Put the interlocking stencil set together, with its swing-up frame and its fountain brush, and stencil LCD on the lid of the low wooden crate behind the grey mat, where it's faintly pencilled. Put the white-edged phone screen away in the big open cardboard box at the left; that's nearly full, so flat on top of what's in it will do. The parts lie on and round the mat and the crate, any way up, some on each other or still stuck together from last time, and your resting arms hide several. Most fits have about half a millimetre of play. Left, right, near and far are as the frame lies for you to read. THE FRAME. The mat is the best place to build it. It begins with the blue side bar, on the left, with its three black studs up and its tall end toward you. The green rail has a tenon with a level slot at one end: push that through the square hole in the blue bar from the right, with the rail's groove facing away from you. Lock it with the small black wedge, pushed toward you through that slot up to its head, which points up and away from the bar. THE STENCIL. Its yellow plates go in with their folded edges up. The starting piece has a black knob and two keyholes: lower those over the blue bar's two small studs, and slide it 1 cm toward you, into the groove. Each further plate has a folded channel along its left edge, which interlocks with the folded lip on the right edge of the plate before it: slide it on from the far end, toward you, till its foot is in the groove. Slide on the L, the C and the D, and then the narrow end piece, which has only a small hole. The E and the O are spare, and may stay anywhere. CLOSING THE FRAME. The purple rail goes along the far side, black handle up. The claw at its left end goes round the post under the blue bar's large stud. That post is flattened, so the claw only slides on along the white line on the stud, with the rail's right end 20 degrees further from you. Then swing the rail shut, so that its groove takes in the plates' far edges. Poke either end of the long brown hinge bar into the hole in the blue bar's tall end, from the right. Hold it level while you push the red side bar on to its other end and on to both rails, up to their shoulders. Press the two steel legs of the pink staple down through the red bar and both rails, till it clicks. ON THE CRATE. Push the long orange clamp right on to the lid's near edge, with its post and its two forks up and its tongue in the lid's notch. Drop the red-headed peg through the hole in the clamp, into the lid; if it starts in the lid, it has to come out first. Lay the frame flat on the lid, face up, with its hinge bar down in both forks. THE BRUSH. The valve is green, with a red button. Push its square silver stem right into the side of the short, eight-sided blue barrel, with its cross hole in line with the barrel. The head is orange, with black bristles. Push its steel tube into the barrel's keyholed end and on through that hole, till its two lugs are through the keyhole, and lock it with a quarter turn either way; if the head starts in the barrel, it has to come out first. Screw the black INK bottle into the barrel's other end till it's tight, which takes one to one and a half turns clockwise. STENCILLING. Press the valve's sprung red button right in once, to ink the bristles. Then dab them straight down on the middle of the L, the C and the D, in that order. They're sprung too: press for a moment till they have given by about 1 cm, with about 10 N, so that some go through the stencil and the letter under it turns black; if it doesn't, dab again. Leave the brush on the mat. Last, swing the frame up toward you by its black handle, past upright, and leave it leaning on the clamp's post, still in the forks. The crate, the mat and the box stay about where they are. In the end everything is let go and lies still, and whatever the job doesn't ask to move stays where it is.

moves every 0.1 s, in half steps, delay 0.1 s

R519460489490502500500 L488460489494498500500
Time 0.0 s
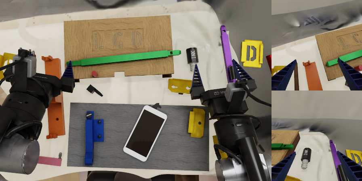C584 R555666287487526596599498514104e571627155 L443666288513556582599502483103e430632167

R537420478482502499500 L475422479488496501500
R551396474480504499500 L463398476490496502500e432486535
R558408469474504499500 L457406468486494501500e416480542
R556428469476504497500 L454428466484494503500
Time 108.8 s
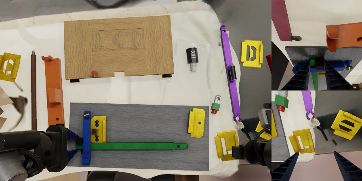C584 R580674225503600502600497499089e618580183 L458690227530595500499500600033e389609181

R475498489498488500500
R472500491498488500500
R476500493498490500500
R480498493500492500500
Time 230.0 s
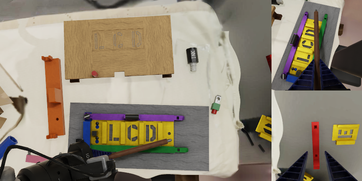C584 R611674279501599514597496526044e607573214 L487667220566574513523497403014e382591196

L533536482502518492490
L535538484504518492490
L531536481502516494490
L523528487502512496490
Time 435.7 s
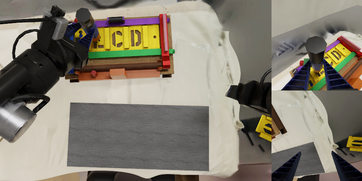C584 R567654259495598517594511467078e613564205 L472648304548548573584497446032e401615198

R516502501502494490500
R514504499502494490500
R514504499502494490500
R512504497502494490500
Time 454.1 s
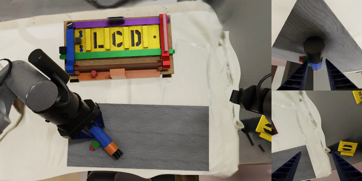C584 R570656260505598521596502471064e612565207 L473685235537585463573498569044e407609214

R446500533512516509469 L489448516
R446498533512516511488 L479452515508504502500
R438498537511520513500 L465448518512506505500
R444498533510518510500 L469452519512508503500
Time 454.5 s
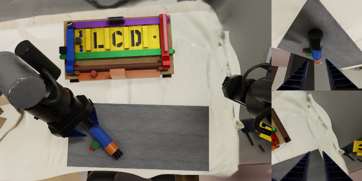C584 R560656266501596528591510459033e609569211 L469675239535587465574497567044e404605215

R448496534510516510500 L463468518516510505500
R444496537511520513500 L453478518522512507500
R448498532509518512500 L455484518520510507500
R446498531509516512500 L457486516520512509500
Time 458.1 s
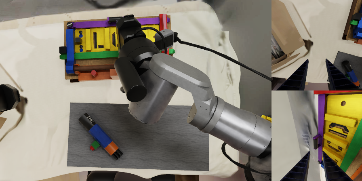C584 R488662310479570568507570429033e562605227 L422656259495598520597500526044e380576203

R493510514
R489520525
R493520522
R497518516
R497518514
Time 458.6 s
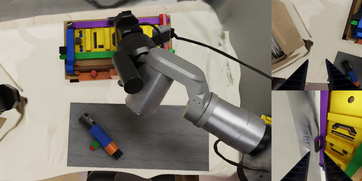C584 R487665314479570568507571430033e559605228 L422656259495598520597500526044e380576203

R495516512
R497512512
R496510510
R498510508
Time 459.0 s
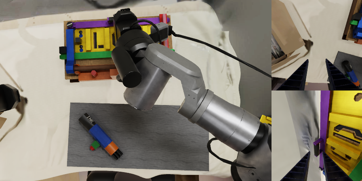C584 R486668316479570568507571429033e556605228 L422656259495598520597500526044e380576203

R496510506
R498510508
R498506504500500500468
R500502502500500500468
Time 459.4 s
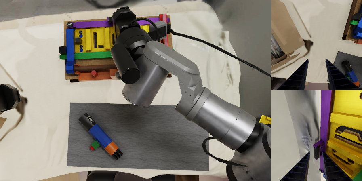C584 R485669318479570568507571429025e554604229 L422656259495598520597500526044e380576203

R500502500500500500482e502492506
R500502500500500500486
R500500498500500498486
R500500498500500500486
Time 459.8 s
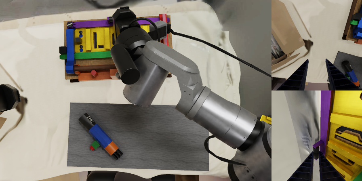C584 R485670318479570568506571430015e555604229 L422656259495598520597500526044e380576203

R500500500
hold
hold
hold
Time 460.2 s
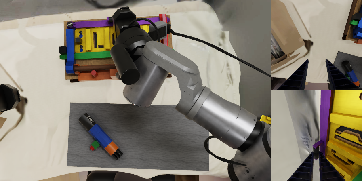C584 R485670318479570568506571430015e555604229 L422656259495598520597500526044e380576203

R498476494
R499450488498500500490
R493426480
R489414471500498500490
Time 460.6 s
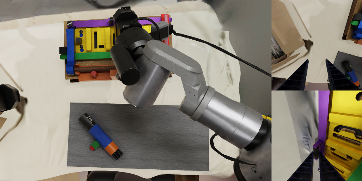C584 R486664316480571567506569428015e558602230 L422656259495598520597500526044e380576203

R490418457
R490424449498498502490
R491436439
R493442434498498502490
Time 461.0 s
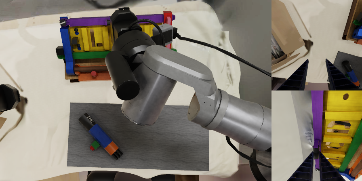C584 R486650307480573566506568427015e563598232 L422656259495598520597500526044e380576203

R495456430
R495466430498498500490
R496480448
R497490446498498500490
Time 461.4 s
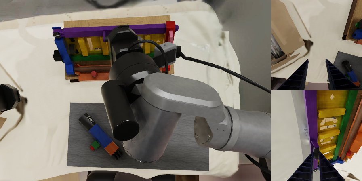C584 R486641294480573565506567426015e567598231 L422656259495598520597500526044e380576203

R501492434
R499496444498498502490
R498504448496498502490
R503508446e504504496
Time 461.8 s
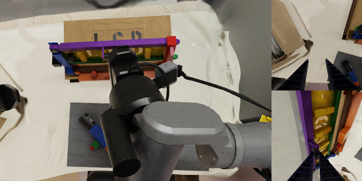C584 R486640283479574564506566425015e568599230 L422656259495598520597500526044e380576203

R501510446e504502498
R502508466
R501510474498500498490
R503512474
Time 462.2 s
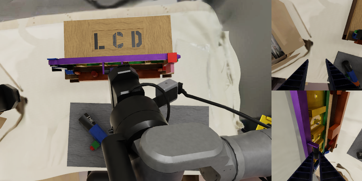C584 R486641274479575563506565425015e569600229 L422656259495598520597500526044e380576203

R501514474
R503512478
R503512480
R503510482e504492504
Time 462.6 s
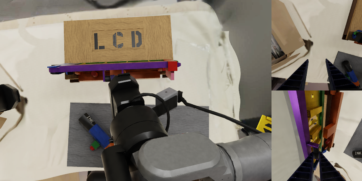C584 R486643270479575563506565425015e569601228 L422656259495598520597500526044e380576203

R503510484e504490506
R503510488498500498490
R502510490
R502508492
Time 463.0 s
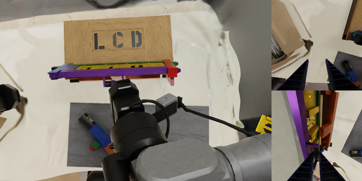C584 R486644268479575563506565424015e569601229 L422656259495598520597500526044e380576203

R502506496
R502504498
R502504498
R502504498
R502504498
R502504498
R502504498
R502504498498500500514
R502504498498500500508
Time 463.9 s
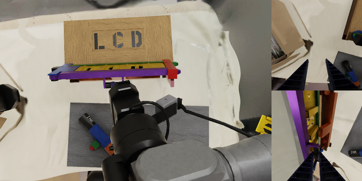C584 R486644267480576562506564424016e569601229 L422656259495598520597500526044e380576203

R502504500500500500505
hold
hold
hold
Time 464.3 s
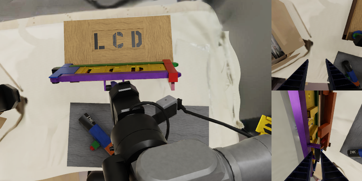C584 R486645267479576562506564424022e570601228 L422656259495598520597500526044e380576203

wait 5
R509476480
R516452461
R534450468
R551464482e554458505
R557474489e560452503
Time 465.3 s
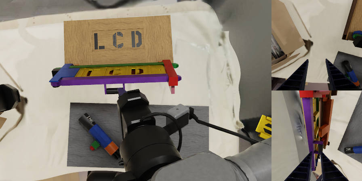C584 R493638262480576562506564423022e573598229 L422656259495598520597500526044e380576203

R526480491
R522488495
R528490495
R530492495e536466496
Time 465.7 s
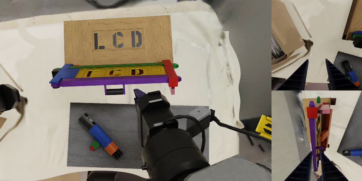C584 R502634261480576562506564424022e583591228 L422656259495598520597500526044e380576203

R520492495e528464499
R516492497
R512496497
R510496496
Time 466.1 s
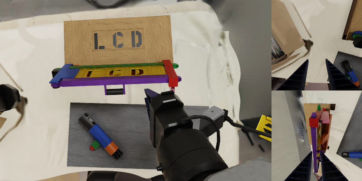C584 R506633261480576562506564424022e588587227 L422656259495598520597500526044e380576203

R512496495
R510496494e516478497
R510496496e514476499
R504498496
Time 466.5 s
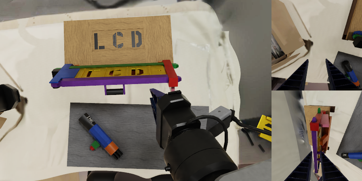C584 R509633261480576562506564424022e592584226 L422656259495598520597500526044e380576203

R498500496
R496500496
R496498496
R496498496
R496500496
R498500496
hold
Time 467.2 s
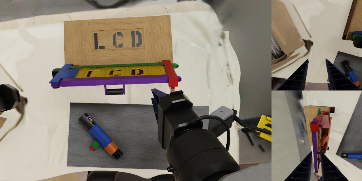C584 R509632261480576562506564424022e592583226 L422656259495598520597500526044e380576203

hold
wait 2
R474512497502496502500
R448522494504494506500
R444528489504494506500
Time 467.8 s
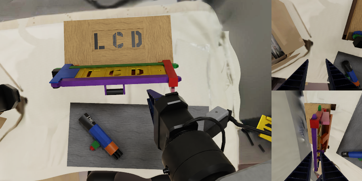C584 R505633260477574563507566425022e590585226 L422656259495598520597500526044e380576203

R456524492504496504500
R466520492502496502500
R482512497
R484510499500498502500
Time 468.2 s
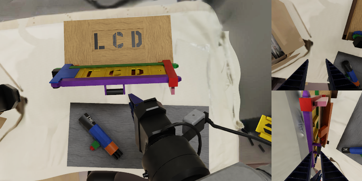C584 R496637259473572564507568427022e584591228 L422656259495598520597500526044e380576203

R482510499
R482510497502498502500
R486508497
R488510497e492498506
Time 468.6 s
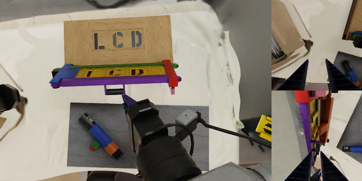C584 R493639258471571564507569428022e582593228 L422656259495598520597500526044e380576203

R488508499500498502500e492496506
R486506501
R490506502502500500500
R494504500
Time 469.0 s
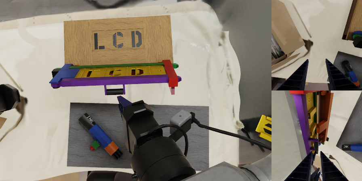C584 R490640258469570564507569428022e580593229 L422656259495598520597500526044e380576203

hold
hold
hold
R497510512
R493516518
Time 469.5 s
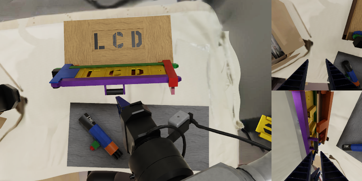C584 R489641258469570564507569428022e579594229 L422656259495598520597500526044e380576203

R493514514
R495512512
R495512512
R496512510
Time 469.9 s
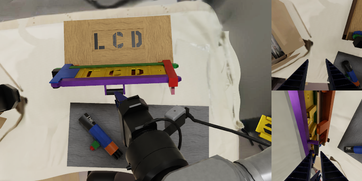C584 R488643261469570564507569428022e579594229 L422656259495598520597500526044e380576203

R494512508
R496508508
R498508508
R496508508
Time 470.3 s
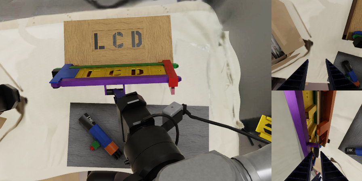C584 R487645263469570564507569428022e578595229 L422656259495598520597500526044e380576203

R498506504500498500478
R498502502500498500478
R502500500500500500486
R502500500500500500486
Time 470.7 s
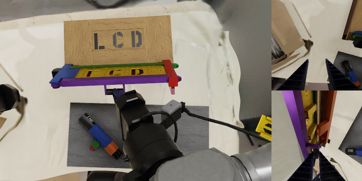C584 R487646263469570564507569428015e578595229 L422656259495598520597500526044e380576203

R500500500500500500486
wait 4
R499490522
R498480542
R497470566
